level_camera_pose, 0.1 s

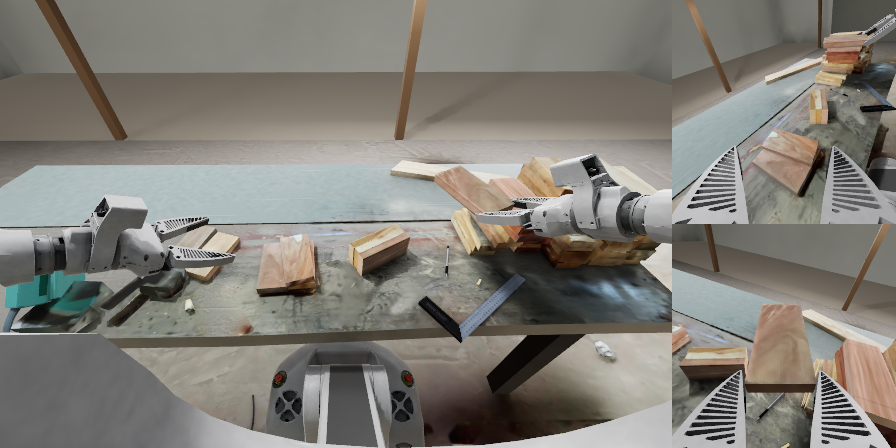R 375 396 490, -26 59 77, 91 -12 39, 90. L -262 417 418, 61 50 62, 64 14 -75, 116. Base. Camera 668, 0 67 75, 100 0 0
R594599372474559577591488539090 L435604354561550562564514425116 B500500500

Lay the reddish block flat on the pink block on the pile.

R606599376480560578596494529049 L424603351554551567575507434117
